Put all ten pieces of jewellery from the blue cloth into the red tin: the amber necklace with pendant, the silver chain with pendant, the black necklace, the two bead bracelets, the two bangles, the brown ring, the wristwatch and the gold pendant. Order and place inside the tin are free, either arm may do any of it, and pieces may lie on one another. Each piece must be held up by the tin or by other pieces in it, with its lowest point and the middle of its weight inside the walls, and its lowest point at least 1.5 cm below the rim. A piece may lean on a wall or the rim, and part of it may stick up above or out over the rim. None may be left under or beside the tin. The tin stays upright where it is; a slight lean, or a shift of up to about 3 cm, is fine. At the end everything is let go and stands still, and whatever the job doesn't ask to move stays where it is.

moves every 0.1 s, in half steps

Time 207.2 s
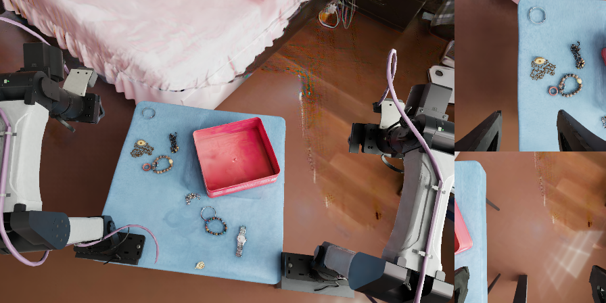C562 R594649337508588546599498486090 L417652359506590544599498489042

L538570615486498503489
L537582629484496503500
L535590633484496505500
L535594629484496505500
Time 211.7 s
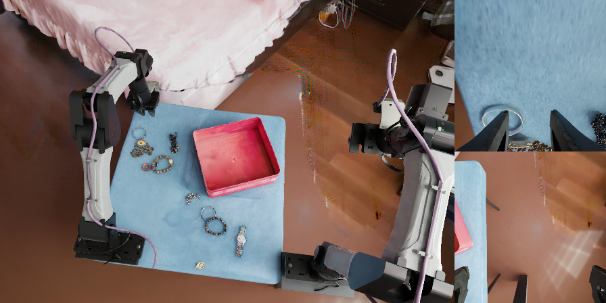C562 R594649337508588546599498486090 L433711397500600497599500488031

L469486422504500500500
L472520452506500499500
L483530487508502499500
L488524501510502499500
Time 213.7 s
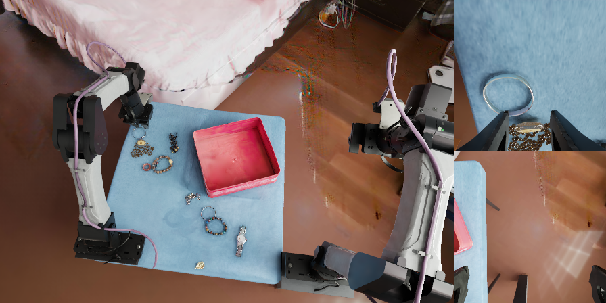C562 R594649337508588546599498486090 L429714388500600499599500487031

L500504498
hold
hold
L501514494
L503526490
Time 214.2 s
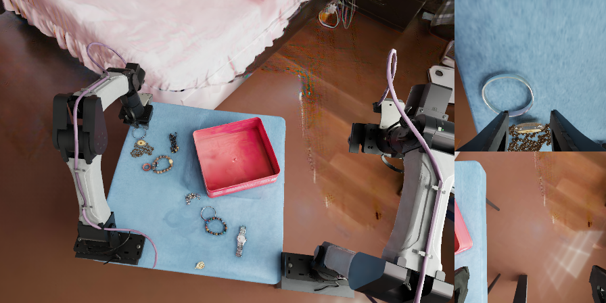C562 R594649337508588546599498486090 L429715387500600498599500487031

L503536488
L504538496
L506532503
L507530507
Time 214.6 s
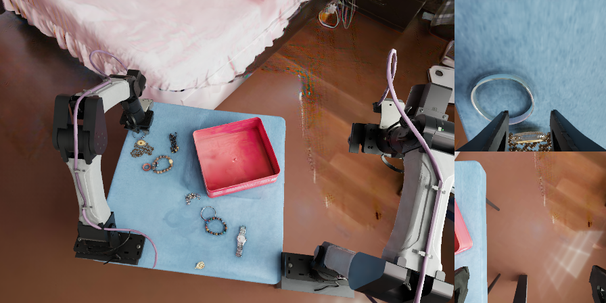C562 R594649337508588546599498486090 L429720386500600498599500487031

L504530506
L504530504
L504532500
L504534498
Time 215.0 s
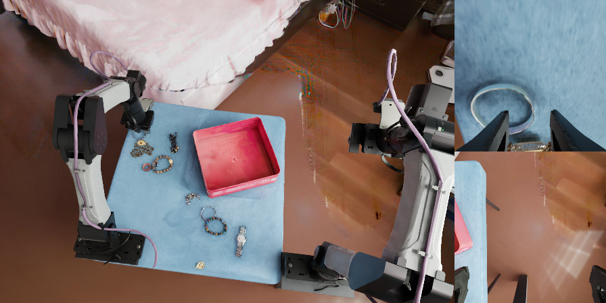C562 R594649337508588546599498486090 L429721387500600501599500487031

L503532494
L503530492
L503530492494500501500
L503528492494500501500
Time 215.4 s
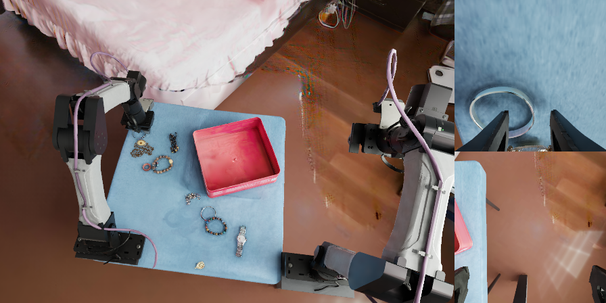C562 R594649337508588546599498486090 L429721387500600502599500487031

L503528492494500501500
L503526492492500501500
L503526492492500501500
L503526492492500501500
L503524494494500501500
L503524494494500501500
L503524494494500501500
L503524492494500501500
L503526492492500501500
L503524492492500501500
L503524492492500501500
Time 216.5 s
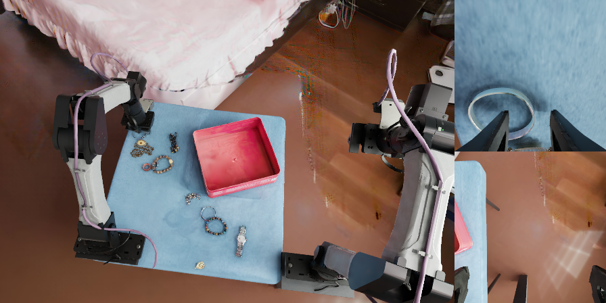C562 R594649337508588546599498486090 L429722387500600502599500487031

L503522494494500501500
L503522494494500501500
L503522494494500501500
L503522494494500501500
L503522494494500501500
L503522494494500501500
L503518494
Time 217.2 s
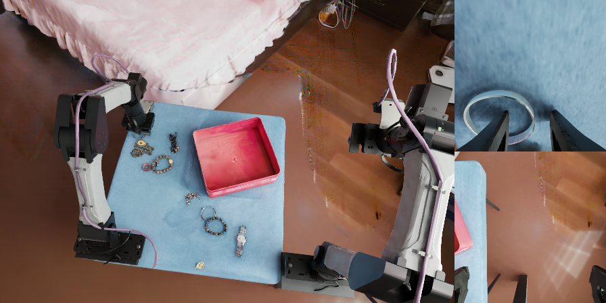C562 R594649337508588546599498486090 L429724387500600500599500487031

L502510496
L502506498
L500506498
L500508498498498500470
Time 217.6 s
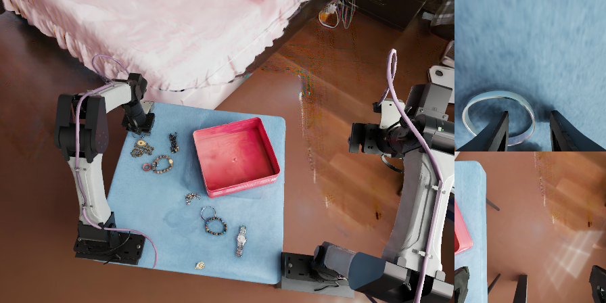C562 R594649337508588546599498486090 L429724387500600500599500487021

L500508498498498500470
L502508498498498500489
L502508496
L502508496
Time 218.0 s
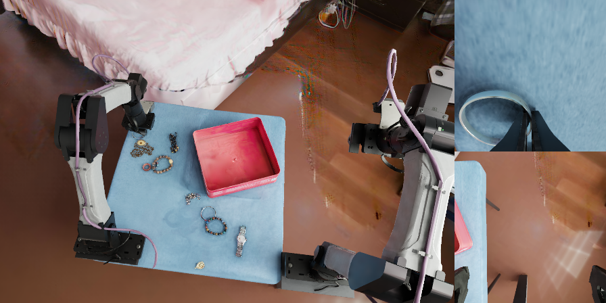C562 R594649337508588546599498486090 L429724387500600500599500487003

L500508496
L502494496
L504480496
L519444488
L535408481498500500498
L572374472502504500498
L599352461506504497498
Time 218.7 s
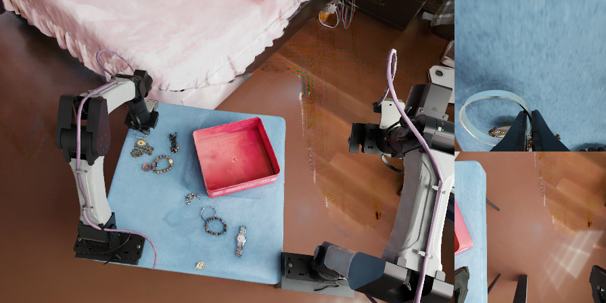C562 R594649337508588546599498486090 L433719384499600496599500486003

L622356447506504497498
L631376435502502498498
L634406424498502500498
L636424420498500500498
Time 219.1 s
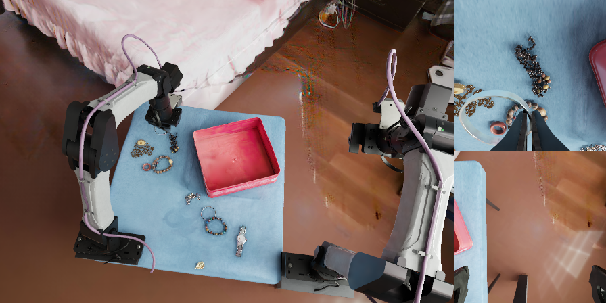C562 R594649337508588546599498486090 L458701375499600499597501477003

L638436420498500500498
L638440424502498498498
L640456426502498498498
L638476426498496500498
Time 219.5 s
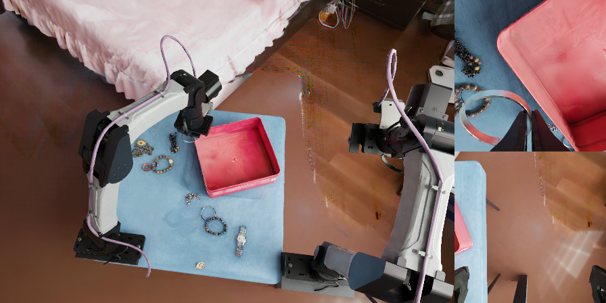C562 R594649337508588546599498486090 L484693363501600502595500470003

L630516429496496502498
L623544433494496504498
L588576448496496502498
L566594470
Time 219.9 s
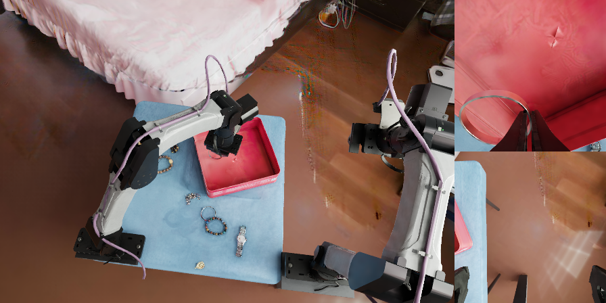C562 R594649337508588546599498486090 L503702352498600499594502466003

L539594487502494498498
L524592500502494496498
L519574506504496496498
L515558507503498494498
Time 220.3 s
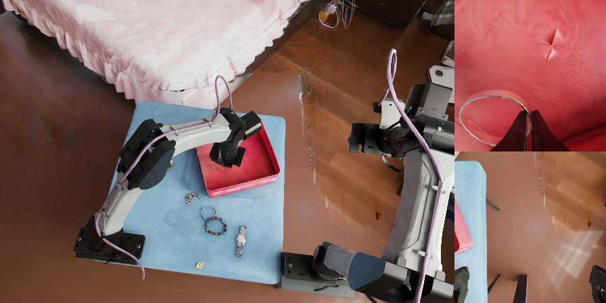C562 R594649337508588546599498486090 L505717350497600498594502467003

L515540507503498494498
L510530505504498496498
L508522503
L504518500
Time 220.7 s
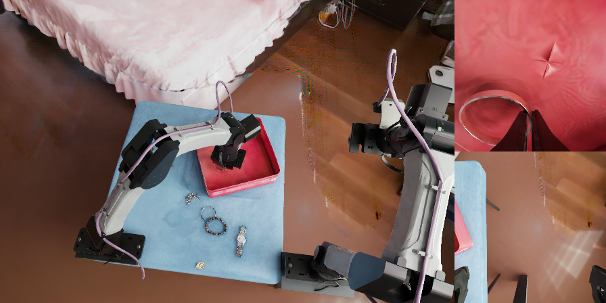C562 R594649337508588546599498486090 L506721352499600500594501467003

L502516498
L500514498
L500514498
L500514496
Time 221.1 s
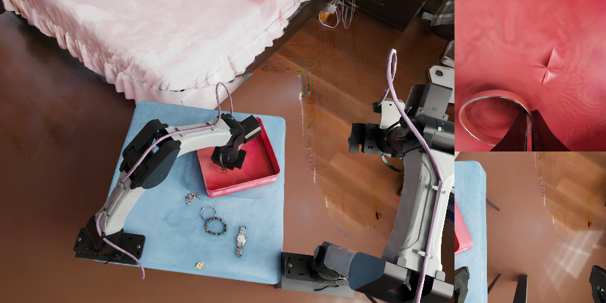C562 R594649337508588546599498486090 L507722352500600501594500467003

L498512496
L497510494
L498508496
L498506496
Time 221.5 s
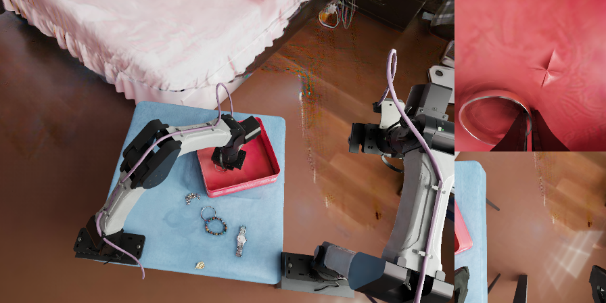C562 R594649337508588546599498486090 L507723352500600501594500467003

L497506494
L497506494
L497506494
L497506494
L497506494
L497504494
L498504496
L498504496
L498504496
L497504494
L498502496
L498502496
L498502496
L500502496
L500502496
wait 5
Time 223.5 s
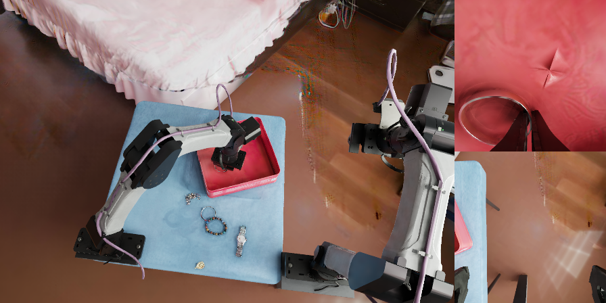C562 R594649337508588546599498486090 L507723352499600501595501468003

hold
L500500498498500500540
L500498498498500500540
L500498498498500500540
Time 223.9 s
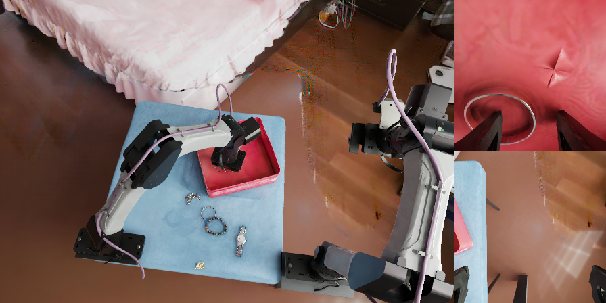C562 R594649337508588546599498486090 L506723352498600501595502468045

L504496498498500498528
L504484498498500496521
L506470497498500496507
L502432500
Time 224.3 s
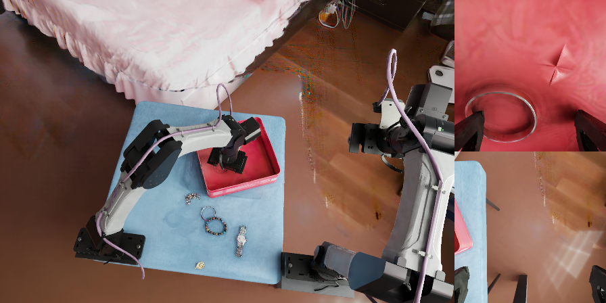C562 R594649337508588546599498486090 L505723351497600500595503468069

L500394502500502496500
L481358508499504494500
L455332510501506494500
L407344512499508494500
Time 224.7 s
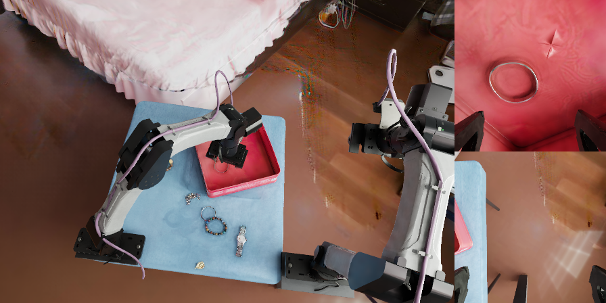C562 R594649337508588546599498486090 L503709352497600500594503467069

L369368521501508494500
L338416526500510496500
L327456523498514498500
L335486522500518496500
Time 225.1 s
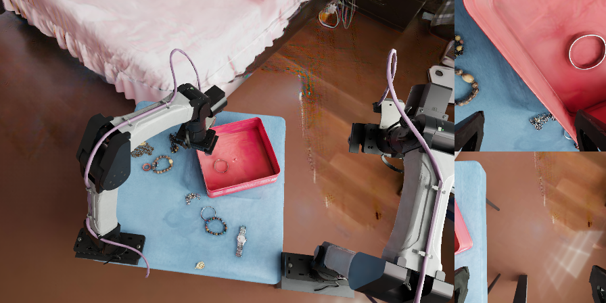C562 R594649337508588546599498486090 L477698355496600497594503467069

L346496527503522494500
L354502534507524489500
L359506542511524489500
L363518542511524489500
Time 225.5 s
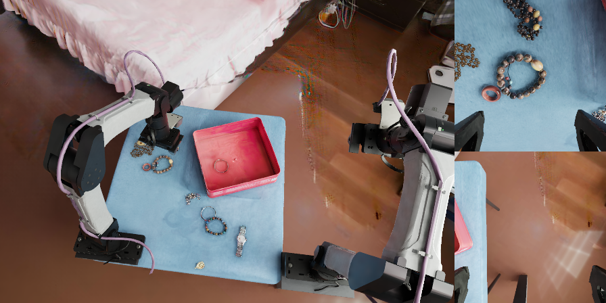C562 R594649337508588546599498486090 L454702358495600494593502464069

L367526541513524491500
L387530538513524491500
L401532539515522493500
L429528536515520493500
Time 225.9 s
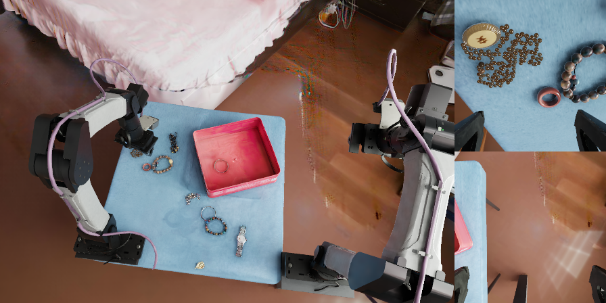C562 R594649337508588546599498486090 L431710361497600493592500460069

L445532533516518495500
L466528527512514495500
L480526520510512497500
L489512517508508497500
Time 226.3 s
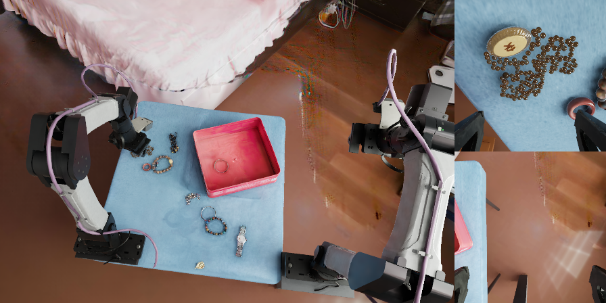C562 R594649337508588546599498486090 L425715363498600496590500456069

L495502512508506497500
L495496512508504497500
L495496508506502497500
L495496506
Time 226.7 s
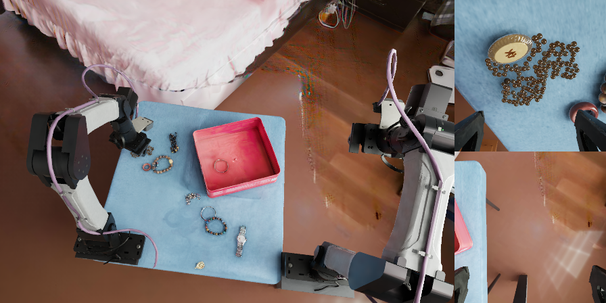C562 R594649337508588546599498486090 L425716364498600497589500454069

L494494504
L494494504
L494494504
L494496504
L494494504
L494494504
L496494504
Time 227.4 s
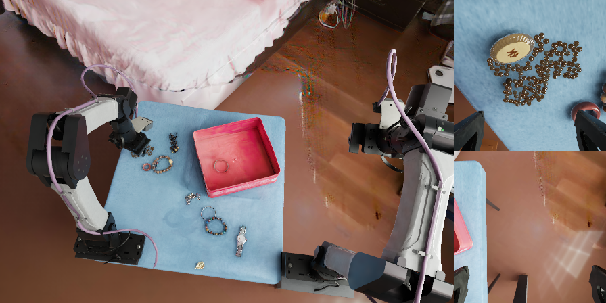C562 R594649337508588546599498486090 L425716365498600498589500454069

L498494504
L498494504
L498494504
L498494504
L498494504
L498494504
L498494504
L500494504
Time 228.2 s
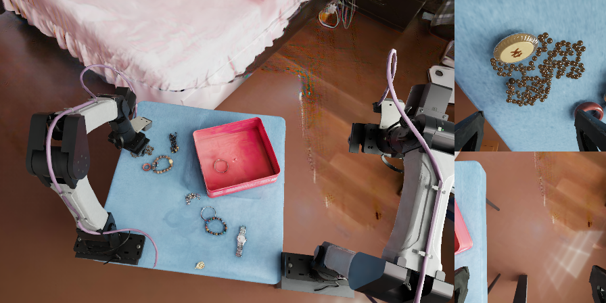C562 R594649337508588546599498486090 L424716365499600498589500454069

L502494502
L504494502
L504494502
L504494502
L504494502
L504506506
L505516510
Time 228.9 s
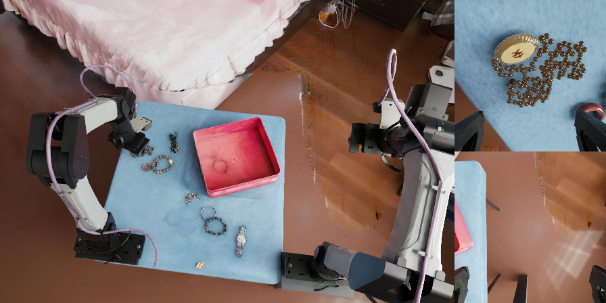C562 R594649337508588546599498486090 L424716365499600499589501454069

L505530508
L504540506
L506544501
L506538503
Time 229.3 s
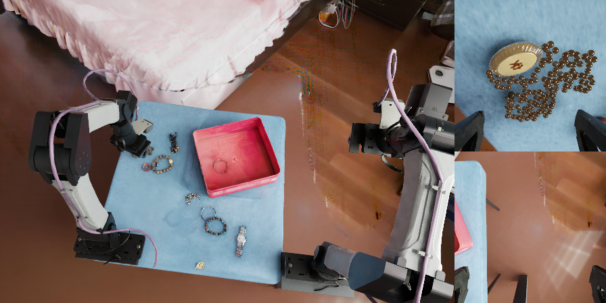C562 R594649337508588546599498486090 L424721365499600499589501454069

L506528505
L504522504
L504516502
L506514499
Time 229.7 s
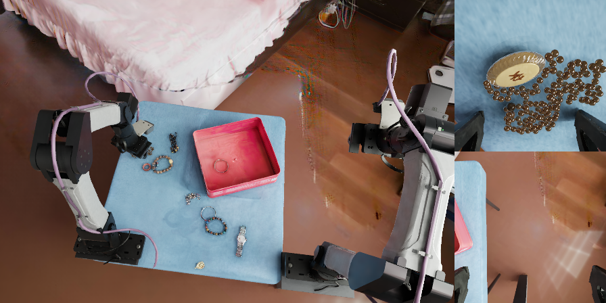C562 R594649337508588546599498486090 L424723366499600500589501454069

L506510499
L506510497
L506510496
L504510496
L504510496
L506510496
L506510496
L506510496
L506510496
L506510496
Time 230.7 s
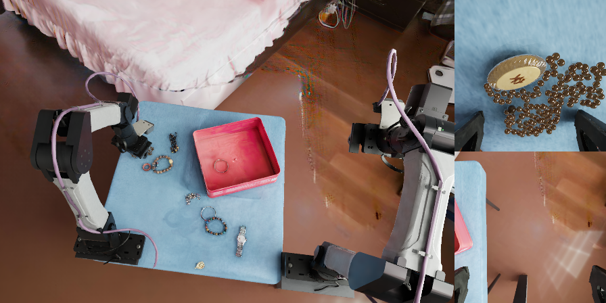C562 R594649337508588546599498486090 L424723366499600501589501454069

L504508496
L504506498
L504506498
L504504498498502498460
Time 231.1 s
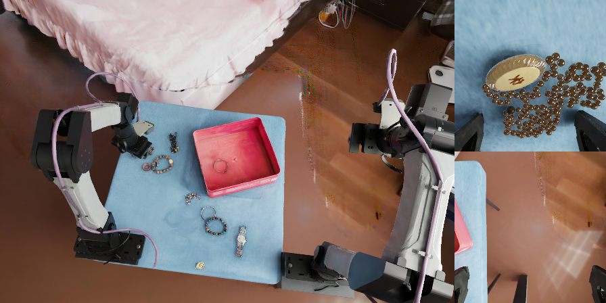C562 R594649337508588546599498486090 L425724366499600500589501454060

L502504498498500498460
L500504498498500500460
L502504496498500500467
L502504496498500500468
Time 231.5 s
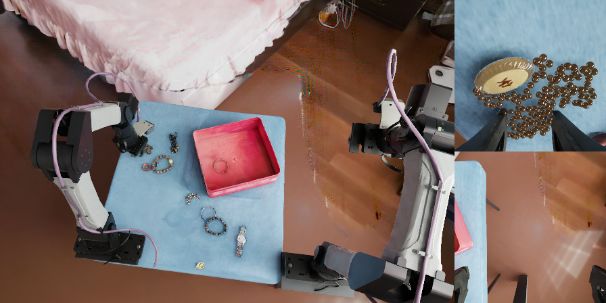C562 R594649337508588546599498486090 L425724366500600500589500454033

L502504496498500500468
L500504496
L502492496
L504478496
L518444494
L534408493
L572376498
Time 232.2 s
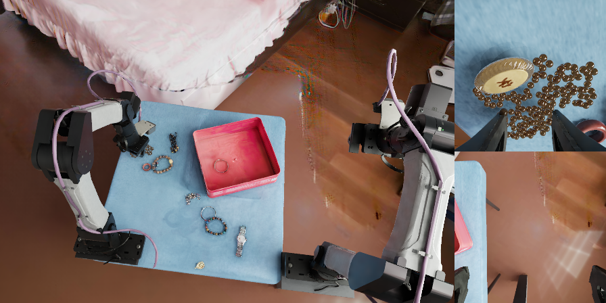C562 R594649337508588546599498486090 L428719365499600497588499453033

L600356497506498499490
L625370487504496500490
L632390475500492500490
L638416466498488500490
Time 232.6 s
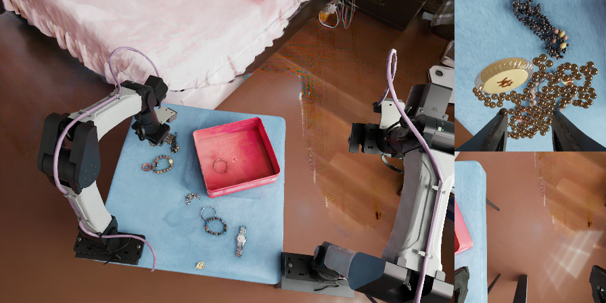C562 R594649337508588546599498486090 L450702366500600501586501448033

L642432468496486502490
L646456472496484502490
L646474474494484504490
L644494474496484504490
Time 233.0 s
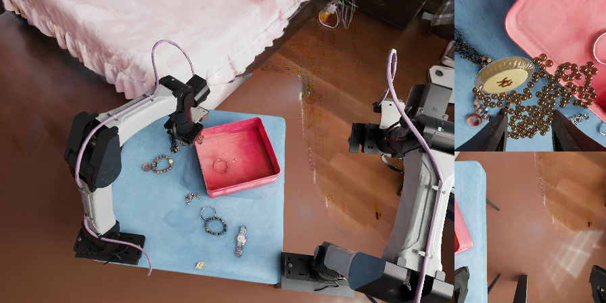C562 R594649337508588546599498486090 L473696362500600501585500448033

L644502476498484504490
L639524480500486502490
L633540483500486502490
L611558487500486502490
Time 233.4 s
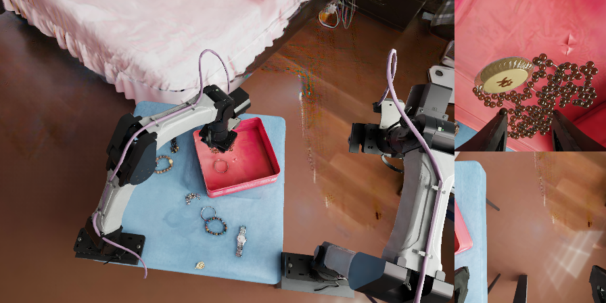C562 R594649337508588546599498486090 L500703358499600500586501449033

L595566490500488502490
L568564494502488502490
L556558503504490498490
L539544509506492496490
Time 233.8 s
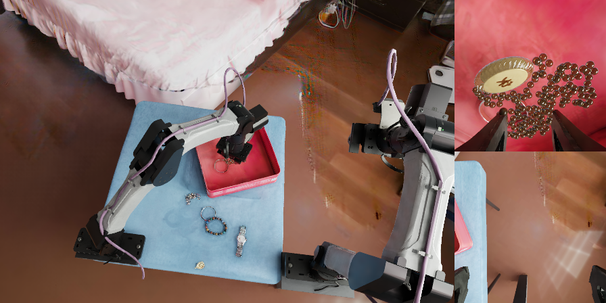C562 R594649337508588546599498486090 L510717356496600497588502452033

L533532513508494495490
L527520512508496495490
L523516510508496495490
L519510508506498496490
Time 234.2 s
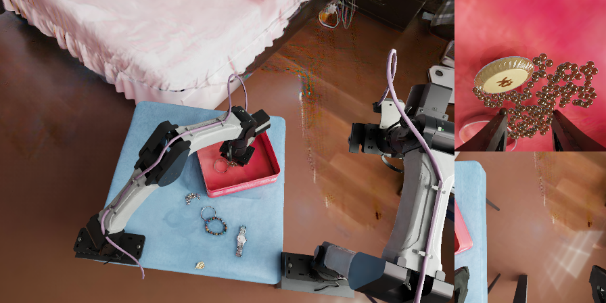C562 R594649337508588546599498486090 L513721356497600498588502453033

L513506509506498497490
L508506505
L506508503
L504508502
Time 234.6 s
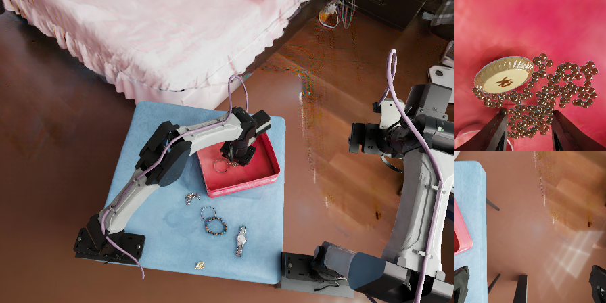C562 R594649337508588546599498486090 L514723357498600499588501453033

L504508502
L502506502
L502504500
L500504500
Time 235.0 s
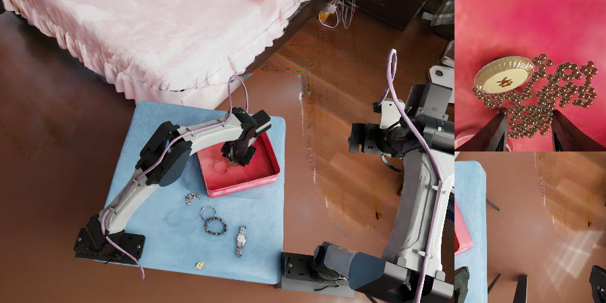C562 R594649337508588546599498486090 L514723357499600500588501453033

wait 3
L500502500502498502518
L500500498502498502518
L500498500502498500516
hold
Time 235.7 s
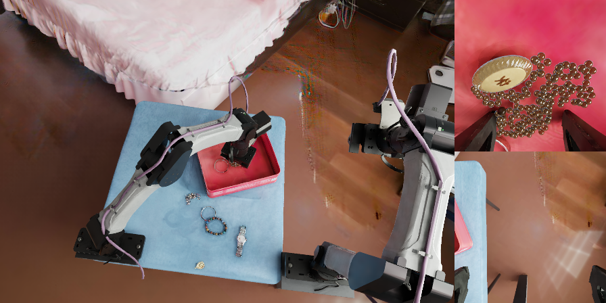C562 R594649337508588546599498486090 L515723357499600499589501454050

L498482502
L496466502
L479426508502496500500
L461388513502492500500
L428354528504486498500
L397328545506478496500
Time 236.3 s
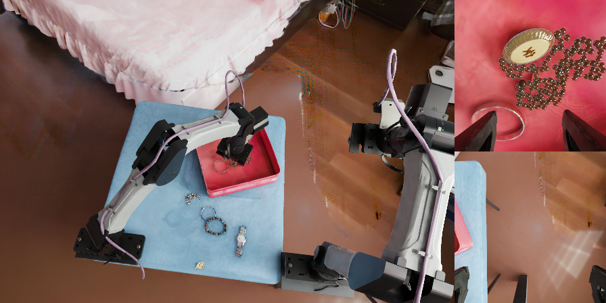C562 R594649337508588546599498486090 L509715358496600498590502457050

L364338558507472493500
L338372554504470498500
L325422545500472502500
L327454543498474502500
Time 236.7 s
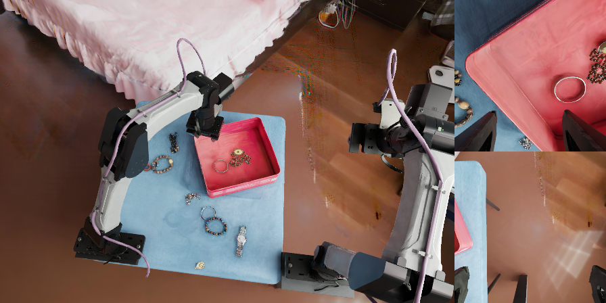C562 R594649337508588546599498486090 L488698367499600499596501473050

L337484542500476500500
L347498547504478498500
L387528542508484495500
L423552539511490493500
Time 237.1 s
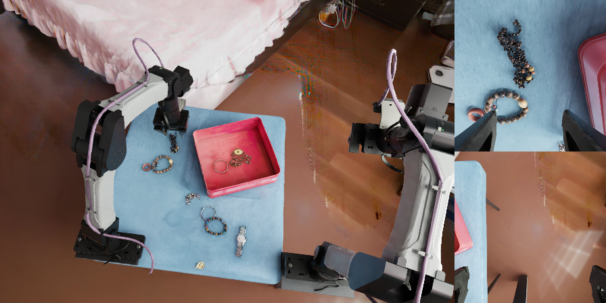C562 R594649337508588546599498486090 L459704373497600493600503492050

L464560529513496493500
L492556525515498493500
L506536528515500493500
L508524525514500495500
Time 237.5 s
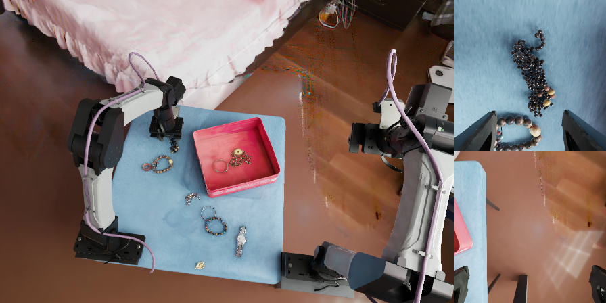C562 R594649337508588546599498486090 L455714374498600495600502494050

L506512522510500495500
L503506514506500497500
L501502506
hold
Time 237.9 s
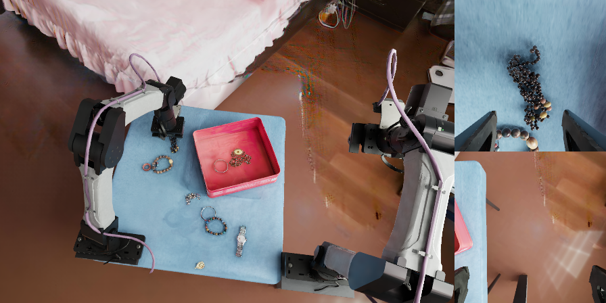C562 R594649337508588546599498486090 L456715376499600499600501494050

hold
hold
L496498502
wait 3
L500508500500496500500
L500520502500492500500
L500534500500492500500
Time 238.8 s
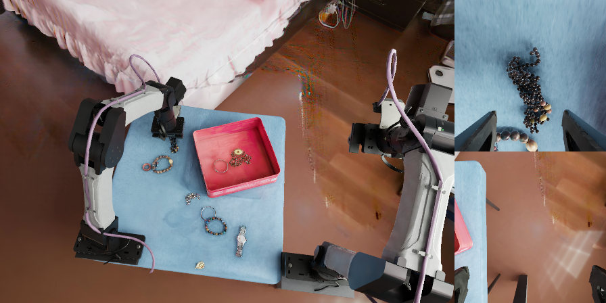C562 R594649337508588546599498486090 L456717376499600499600501495050

L500542500500492500500
L500540502500494500500
L503532506
L505522508
